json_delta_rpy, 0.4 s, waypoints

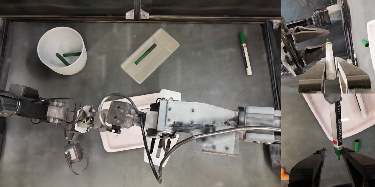R 48 -69 130, -2 -8 -100, 97 -25 0, 23. L 68 16 124, -16 -99 0, 17 -3 -99, 13. Camera -3 -5 703, 25 -1 -97, 1 -100 1

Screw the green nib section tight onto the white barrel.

{"right": {"position": {"x": 1.5, "y": -5.4, "z": 10.1}, "rotation": {"roll": 0.1, "pitch": -0.5, "yaw": 0.1}, "grip": 0.40}, "left": {"position": {"x": -2.2, "y": 0.5, "z": -0.1}, "rotation": {"roll": -0.1, "pitch": -0.7, "yaw": -0.6}, "grip": 0.00}}
